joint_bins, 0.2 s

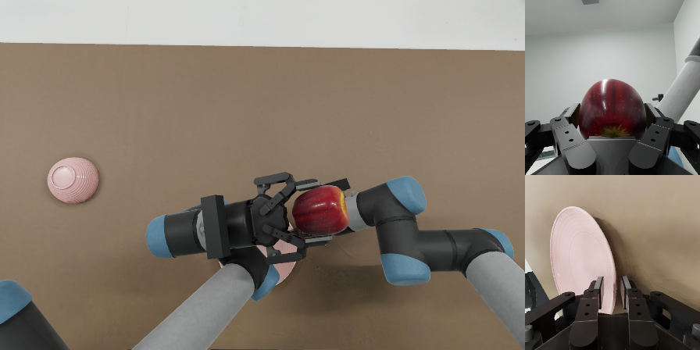R joints -179 -65 120 -127 -47 -27, 434 -93 37, -25 67 -70, 25 -65 -72, 21. L joints -228 -46 99 -258 -121 -14, 464 -92 357, 15 -91 38, -99 -16 0, 71. Camera 431 1 869, 17 -1 -99, 1 -100 1

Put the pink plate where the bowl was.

129 129 128 126 128 129 63 128 128 128 128 128 128 92
